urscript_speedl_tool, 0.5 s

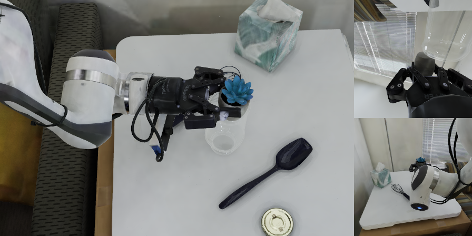R 118 781 584, 97 -15 -18, 19 3 98, 61. Camera 1002, 0 82 57, 100 0 0

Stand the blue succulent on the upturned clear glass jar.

speedl(in_tool([-0.003, 0.008, -0.002, -0.01, -0.02, 0.02]), a=5)
rq_move(195)
